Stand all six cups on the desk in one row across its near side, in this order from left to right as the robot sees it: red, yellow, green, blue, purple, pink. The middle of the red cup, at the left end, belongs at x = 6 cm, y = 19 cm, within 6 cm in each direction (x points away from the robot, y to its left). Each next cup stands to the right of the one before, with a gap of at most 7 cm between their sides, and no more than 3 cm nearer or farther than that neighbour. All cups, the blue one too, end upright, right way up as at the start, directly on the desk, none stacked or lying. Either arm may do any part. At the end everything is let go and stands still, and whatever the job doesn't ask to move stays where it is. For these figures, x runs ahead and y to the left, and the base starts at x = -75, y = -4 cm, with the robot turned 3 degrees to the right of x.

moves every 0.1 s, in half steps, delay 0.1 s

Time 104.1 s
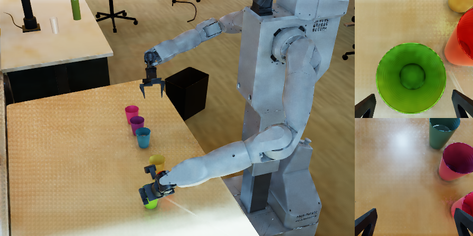C534 R469788722509571430401500487089e554735819 L474807560474582552589500546088e591730546 E500555

L482522530
L486510525
L487508521
L489504515498500499495
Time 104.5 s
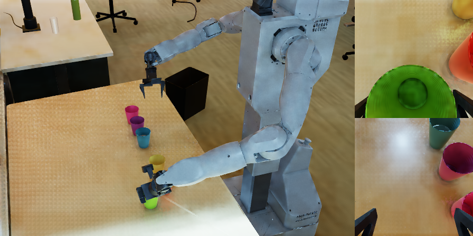C534 R469788722509571430401500487089e554735819 L471811566473581552589500545088e588733549 E500555

L496502505499500498495
L499498504500500500492
L498496501500500500492
L498496501500500500492
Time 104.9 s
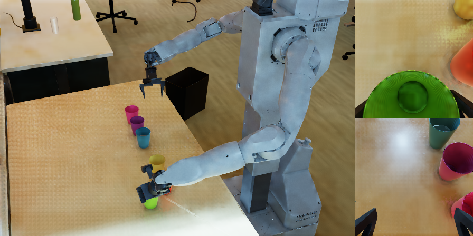C534 R469788722509571430401500487089e554735819 L471812566474582551589500545080e588733549 E500555

L498496501500500500492
L498496501500500500492
L498496501500500500492
L499496502500500500495
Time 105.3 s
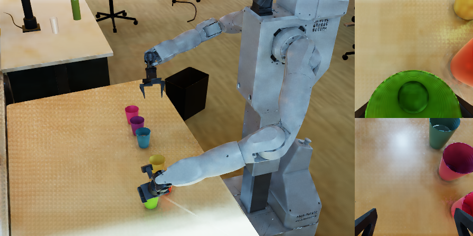C534 R469788722509571430401500487089e554735819 L471812566474582551589500546074e588733549 E500555

L499498502500500500495
L499478502500500500506
L500458500
L499444502
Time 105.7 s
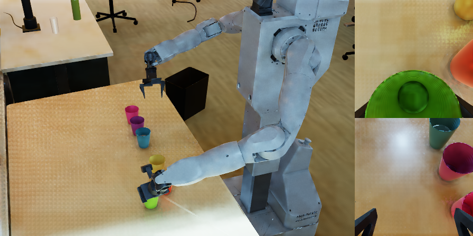C534 R469788722509571430401500487089e554735819 L471811567474582551589500546074e588733549 E500555

L497434497
L498454493
L500478494
L503494497
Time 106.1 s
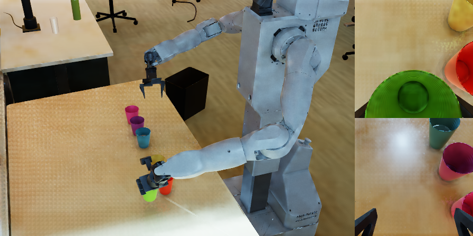C534 R469788722509571430401500487089e554735819 L470802567473582551589501546074e589730546 E500555

L504498499
L502498499
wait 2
L502496501
hold
Le503506503
Le503506503
hold
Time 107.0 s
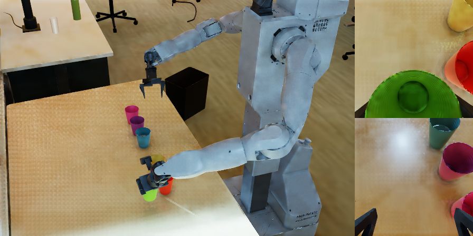C534 R469788722509571430401500487089e554735819 L470802567473582551589501546074e589730546 E500555

hold
L496494499
L498494499
L498494499
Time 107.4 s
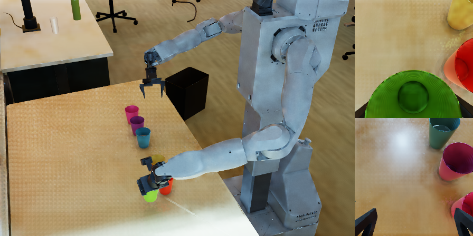C534 R469788722509571430401500487089e554735819 L471802567474582551589500546074e590730547 E500555

hold
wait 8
L501478504
L500458508
L497432543500506500500
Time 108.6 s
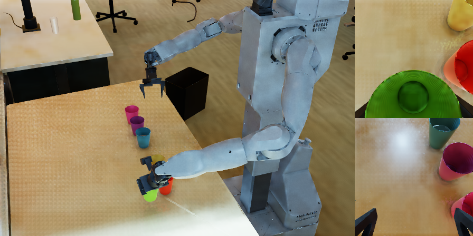C534 R469788722509571430401500487089e554735819 L471801568474582551589500546074e590730546 E500555

L493414565499506502500
L489420603499508502500
L489438624501510502500
L490464641501512502500
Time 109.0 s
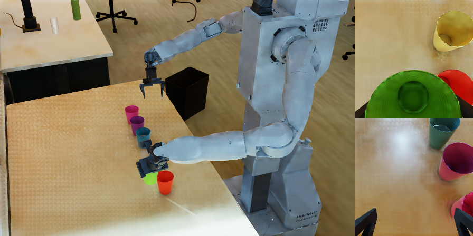C534 R469788722509571430401500487089e554735819 L470788581476583551590500543074e590727545 E500555

L490480648501512502500
L492490650500512500500e460534540
L492492648500512500500e456538547
L495506653502510501500
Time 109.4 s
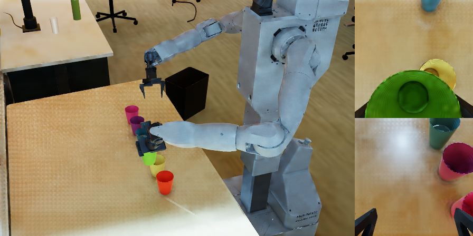C534 R469788722509571430401500487089e554735819 L468784608479583552593501537074e584731550 E500555

L497518652502510499500
L496542629502510501500
L494560607502508501500
L497588564
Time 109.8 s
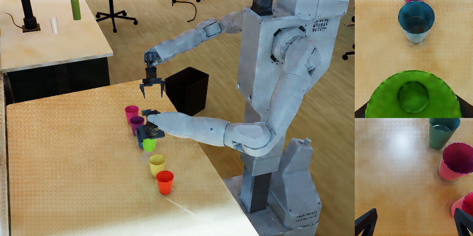C534 R469788722509571430401500487089e554735819 L467789635482582554595500531074e576738560 E500555

L502606534
L501590509
L503570503
L501542502
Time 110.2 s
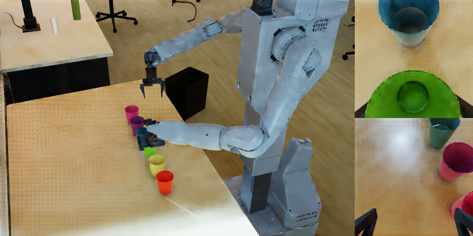C534 R469788723509571430401500487089e554735819 L467808641484582554595499530074e574745567 E500555

L496522501e502514515
L496508505499502502516e500510513
L500502508502502501516
L502500507500502500512
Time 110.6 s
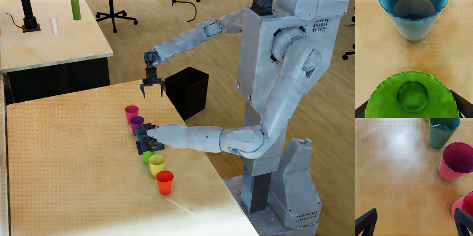C534 R469788723509571430401500487089e554735819 L466812640482582554595501530082e574748569 E500555

hold
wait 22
L497480497
L493464496
L498428493502498501500
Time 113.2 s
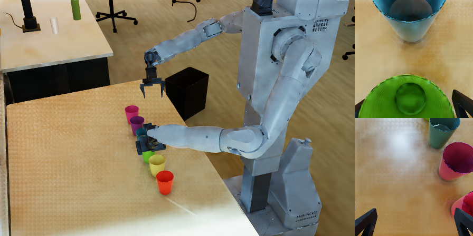C534 R469788723509571430401500487089e554735819 L466811641483582554596500529088e574748569 E500555

L506398494502496501500
L537394482504490501500
L563406471501484502500
L600446466502480501500
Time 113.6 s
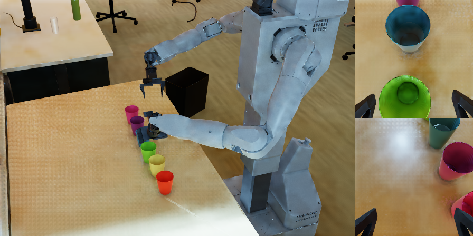C534 R469788723509571430401500487089e554735819 L469792641480581555594501533088e578744563 E500555

L627482461502480499500
L641506463503480497500
L644510466503480497500
L638508467502482499500e643492456
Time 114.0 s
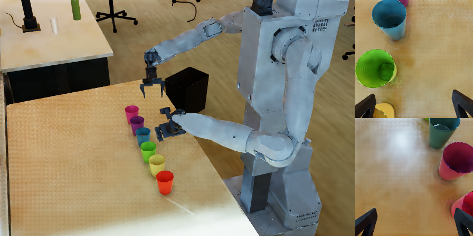C534 R469788723509571430401500487089e554735819 L491787636471579554589501546088e599744551 E500555

L634506465502482499500e641478457
L611508471501486498500e614472463
L593510476501490496500e589468469
L552508487
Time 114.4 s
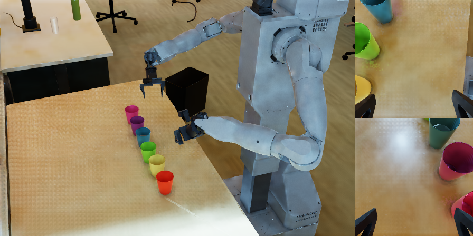C534 R469788723509571430401500487089e554735819 L511787631466578552584500554088e619742545 E500555

L513502491
L494492498
L496492499
L498494499
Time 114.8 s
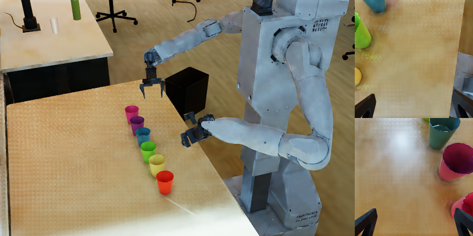C534 R469788722509571430401500487089e554735819 L515788629467579552583499556088e625740543 E500555

L498494499
L498496499
L498496499
L500496500
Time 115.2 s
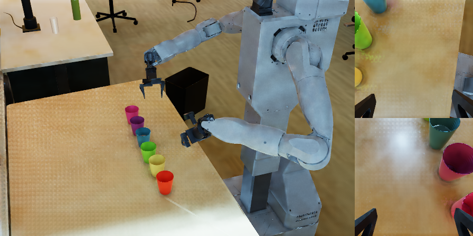C534 R469788722509571430401500487089e554735819 L515788629466579552583499556088e625740543 E500555

L500496500
hold
hold
hold
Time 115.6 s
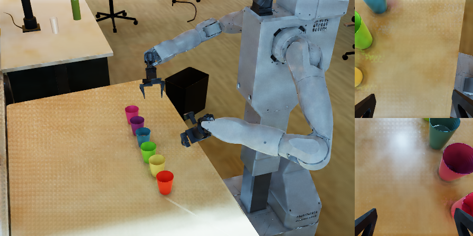C534 R469788722509571430401500487089e554735819 L515788629466579552583499556088e625740543 E500555

hold
hold
hold
hold
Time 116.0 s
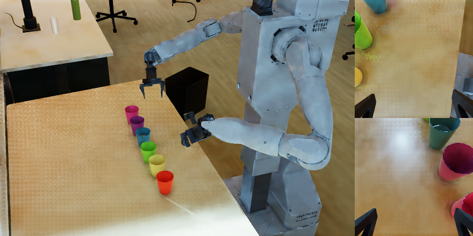C534 R469788722509571430401500487089e554735819 L515788629466579552583499556088e625740543 E500555

hold
hold
hold
hold
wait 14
done
